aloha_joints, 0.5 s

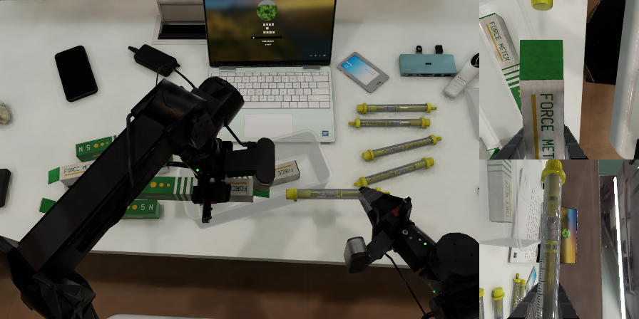R joints 21 58 9 44 -17 -89, 286 -149 154, 80 59 -12, 13 4 99, 17. L joints -33 104 105 -86 8 56, 285 96 179, -1 -16 -99, -100 -1 2, 32. Camera 3 4 850, 45 9 -89, 5 -100 -7
[-0.584, 1.824, 1.841, -1.499, 0.132, 0.979, 0.36, 0.366, 1.020, 0.159, 0.763, -0.289, -1.556, 0.20]

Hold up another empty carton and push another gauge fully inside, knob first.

[-0.584, 1.824, 1.841, -1.498, 0.132, 0.979, 0.31, 0.469, 1.133, 0.131, 1.019, -0.179, -1.575, 0.05]
